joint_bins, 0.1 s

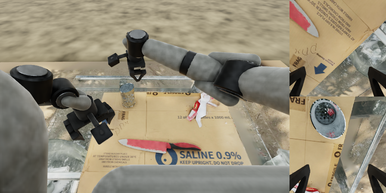R joints -53 -6 -53 -73 -49 46 -88, 595 105 193, 19 2 -98, 96 21 19, 84. L joints -65 91 -81 -135 -27 -11 -62, 315 227 168, 0 -1 -100, -65 76 -1, 89. Torso joints 400. Base. Camera 63 58 586, 69 1 -72, 1 -100 -1

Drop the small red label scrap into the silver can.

123 128 125 130 135 130 131 254 128 128 128 128 128 128 128 255 128 128 128 128
